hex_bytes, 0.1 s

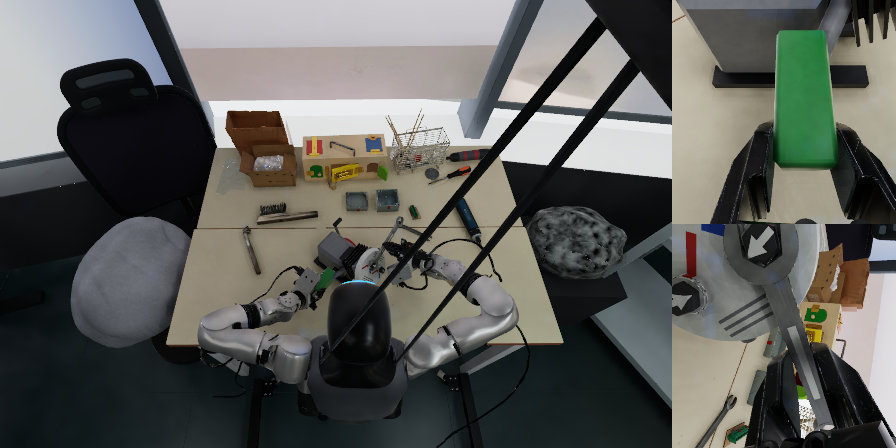R 136 886 473, -68 44 58, -48 -87 9, 14. L -59 984 392, 50 63 60, 77 0 -64, 30. Camera 1061, -1 85 53, 100 1 0

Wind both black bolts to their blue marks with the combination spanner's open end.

8057C57FC8048038EDFFF800800800800800800FFF
